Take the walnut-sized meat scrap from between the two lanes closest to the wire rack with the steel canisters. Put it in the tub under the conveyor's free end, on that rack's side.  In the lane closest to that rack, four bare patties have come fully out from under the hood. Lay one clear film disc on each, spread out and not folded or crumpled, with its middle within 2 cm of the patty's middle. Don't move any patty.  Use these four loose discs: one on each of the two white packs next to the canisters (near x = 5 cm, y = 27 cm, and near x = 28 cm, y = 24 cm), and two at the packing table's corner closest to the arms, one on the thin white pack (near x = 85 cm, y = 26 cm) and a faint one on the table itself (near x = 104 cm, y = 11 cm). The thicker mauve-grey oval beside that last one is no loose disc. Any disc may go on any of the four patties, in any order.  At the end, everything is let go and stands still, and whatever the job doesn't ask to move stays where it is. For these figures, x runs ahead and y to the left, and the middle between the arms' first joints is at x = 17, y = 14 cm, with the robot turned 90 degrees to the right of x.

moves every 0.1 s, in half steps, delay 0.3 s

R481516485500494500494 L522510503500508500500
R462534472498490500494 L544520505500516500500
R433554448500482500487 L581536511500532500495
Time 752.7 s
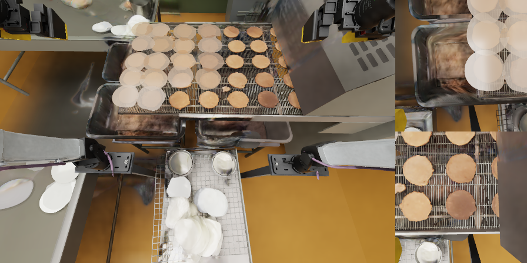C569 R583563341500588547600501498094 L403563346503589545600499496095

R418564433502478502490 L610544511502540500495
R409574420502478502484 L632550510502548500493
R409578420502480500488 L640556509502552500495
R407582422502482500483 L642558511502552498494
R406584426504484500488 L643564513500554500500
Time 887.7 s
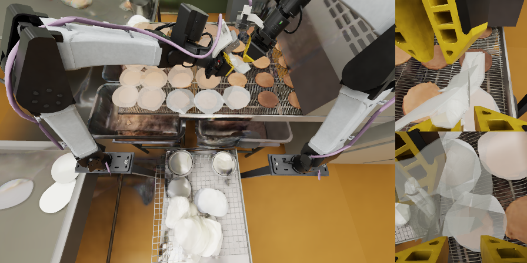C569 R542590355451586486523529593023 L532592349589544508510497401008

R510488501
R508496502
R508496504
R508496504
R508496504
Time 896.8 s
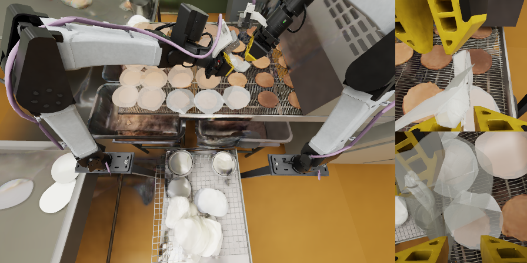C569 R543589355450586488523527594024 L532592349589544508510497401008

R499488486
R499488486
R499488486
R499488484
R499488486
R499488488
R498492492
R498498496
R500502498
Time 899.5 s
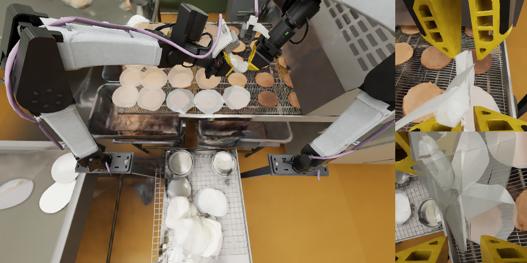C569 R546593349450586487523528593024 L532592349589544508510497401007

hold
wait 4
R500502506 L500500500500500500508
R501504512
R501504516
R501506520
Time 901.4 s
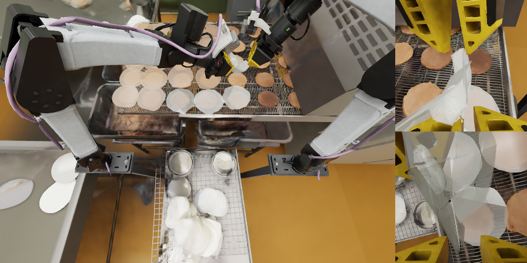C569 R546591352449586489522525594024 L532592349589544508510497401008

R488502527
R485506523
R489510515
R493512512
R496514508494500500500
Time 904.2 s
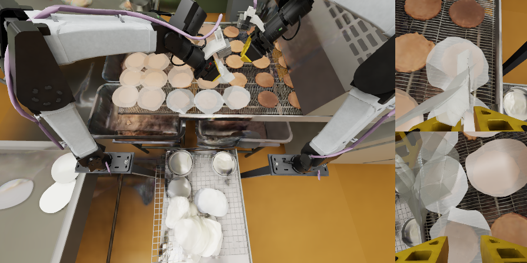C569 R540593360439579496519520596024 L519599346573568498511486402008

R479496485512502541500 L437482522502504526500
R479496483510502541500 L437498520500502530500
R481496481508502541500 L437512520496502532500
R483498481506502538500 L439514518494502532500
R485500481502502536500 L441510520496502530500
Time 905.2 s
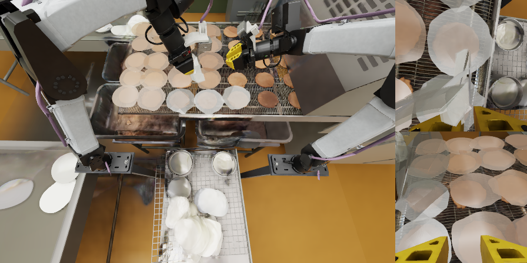C569 R528597363408537513514500599024 L495595347538591486515479403007

R501514482486502505500 L481506513502500508500
R503516484488502501500 L487504509
R503512488494500500500 L490502507
R505514488 L490504505
R505514488 L490504503
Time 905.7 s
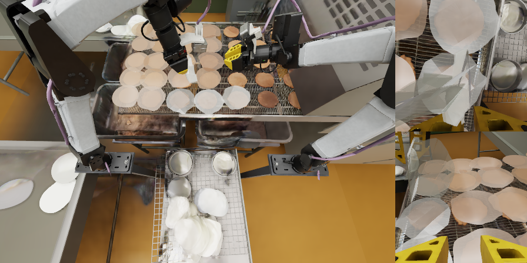C569 R526596362404525514515502599024 L490596348529594485517479404007

R505512490 L492504503
R502506494 L494502504
hold
hold
R500496500
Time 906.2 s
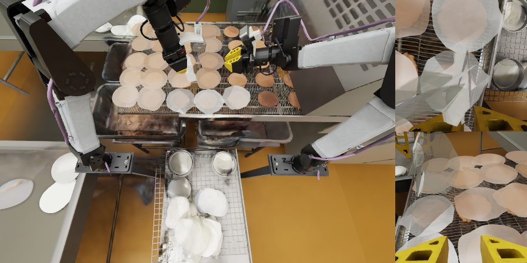C569 R527598361404526513515505599024 L489596349528595485518479404007

R500494500
R500494500
R500494502
R500494500
R500494502
R500496500
R500496500
R502492496496500498500 L506500498500502494500
R504490492490500495500 L512500499503506488500
R505484490487500491500 L518502495503508482500
R504474494491498489500 L521502487501510478500
R502462500493498490500 L523494479502512474500
R502458502497496490500 L525480478504514468500
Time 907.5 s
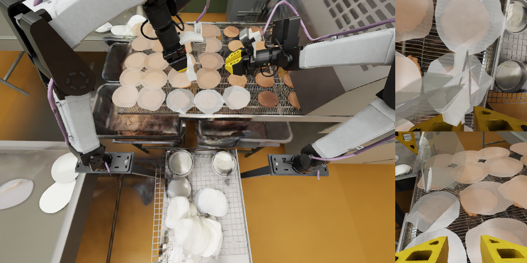C569 R528600358405530511515512598024 L490597350530594486516481403007

R504460500495496488500 L528470476504516464500
R504462500493496486500 L530470474504518462500
R506462500493496486500 L532476474504518460500
R504462500493496484500 L530478472504518460500
R504466498491496483500 L530478470502520462500
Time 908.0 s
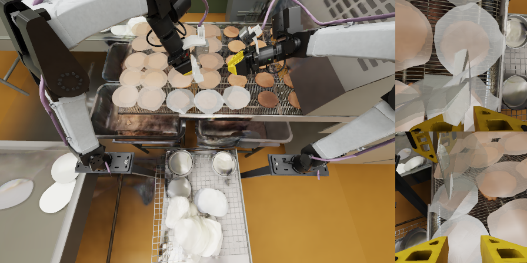C569 R529597353408540502515529594024 L496600351543589486506482402007

R504470498489496483500 L530474470502520462500
R504478498487494483500 L530474470504520460500
R504486500485494483500 L528474470504520460500
R504494502483494483500 L526472468502518462500
R504496502485496483500 L526472468502518464500
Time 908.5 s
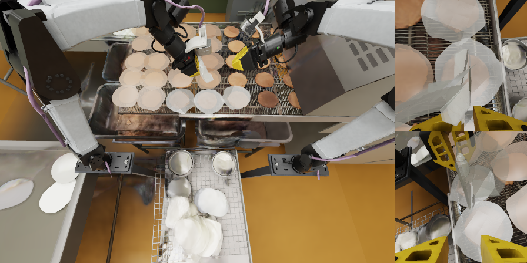C569 R531590348414550493517542589024 L503600350561578485493487401007

R504496504487496485500 L522474467502518466500
R502496502487496485500 L520474467502518468500
R502498504487496487500 L516474467502516472500
R502502506489494489500 L514472469502514474500
R493514512492494496500 L508474470499512482500
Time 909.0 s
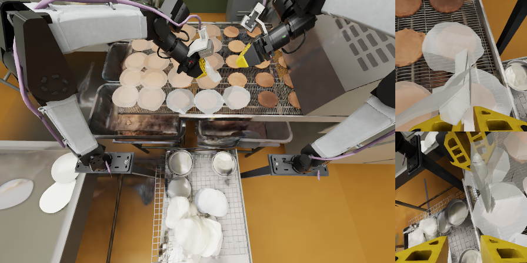C569 R533585345420557482520554582024 L509600349575564483482495402007

R485524515494492502500 L502476470499508488500
R477534515492488505500 L500476474499506490500
R473536514489486509500 L497478476498506492500
R471532514489488513500 L497478476498506494500
R471526512491488513500 L497478476500504494500
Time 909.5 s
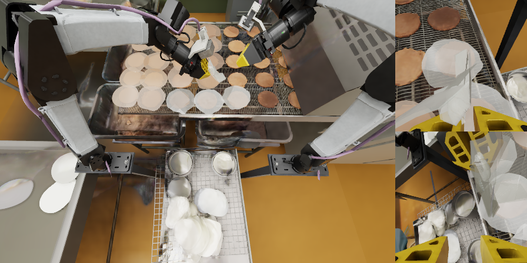C569 R533586344423559476520559578024 L512600349580557480477498403007

R477512511493492512500 L499480480500504494500
R483504511497494510500 L501486488
R489500509500496508500 L500494494
R491500509500498508500 L500504496
R491502509498498506500
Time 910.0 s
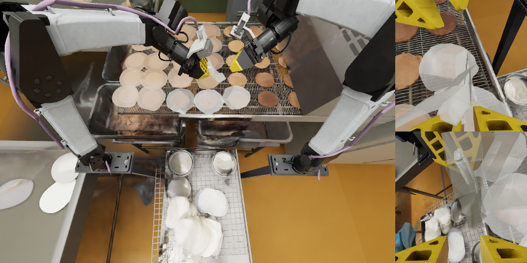C569 R530592345423555467514564575024 L511597347581554479476498403007

R491502509
R494502508
R498502504
hold
hold
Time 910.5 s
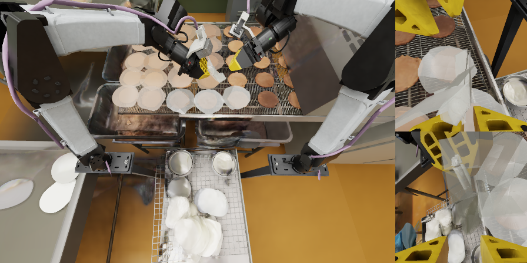C569 R529592346422553466511565575024 L511597346581554478475498403007

hold
hold
hold
hold
hold
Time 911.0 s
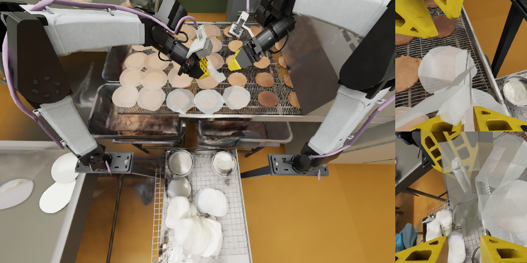C569 R528592346421552466510565575024 L511597346581554478475498403007

R496504502502498498500
R492508502506494498500
R486514499508488497500
R482518497512484495500
R482522497514482495500
R486522497516482493500
R488522497514484493500
R490520497514486493500
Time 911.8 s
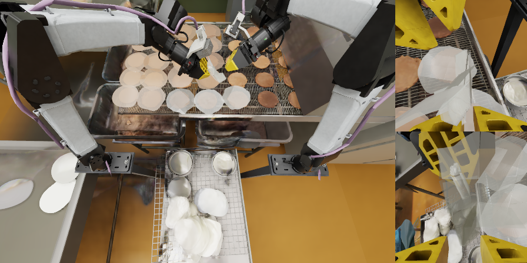C569 R526593346423552463506563578024 L512597346581554478475498403007

R494516498510490495500
R500512500508494495500
R502510500506496494500
R502508500504498494500
R502508500504498494500
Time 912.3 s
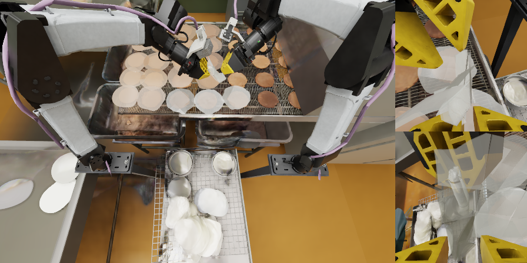C569 R523595346426555461500558582024 L512597346581554478475498403007

R502508500502498494500
R502506500
R502504500
hold
hold
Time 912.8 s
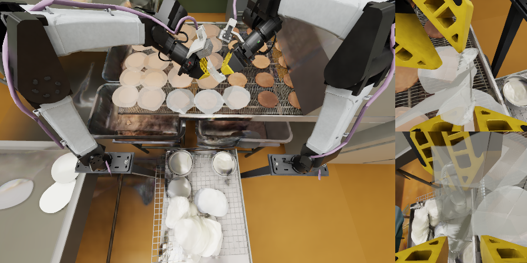C569 R523596346428557461500556583024 L512597346581554478475498403007

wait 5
R498498498
R496498496
R496498494
R498498494
R498500496
R500502496
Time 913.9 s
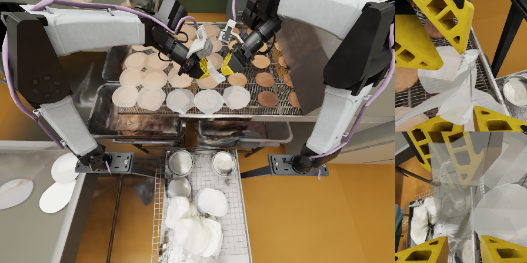C569 R523596346429558461500556583024 L512597346581554478475498403007

R498504496
R496506496
R496510498
R496512498
R498512496
R500512496494502500500
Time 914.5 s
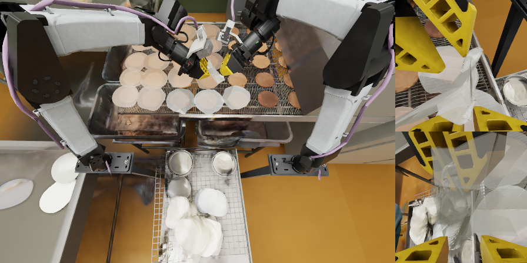C569 R522596346429558461499555584024 L512597346581554478475498403007

R500512494494504498500
R500512494494504498500
R502512494492504498500
R502510492492502498500
R502506494
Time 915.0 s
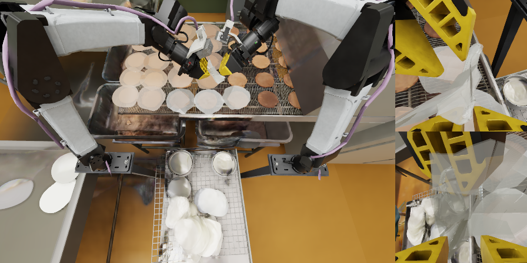C569 R522597346429558461498554584024 L512597346581554478475498403007

R502504496
hold
hold
hold
hold
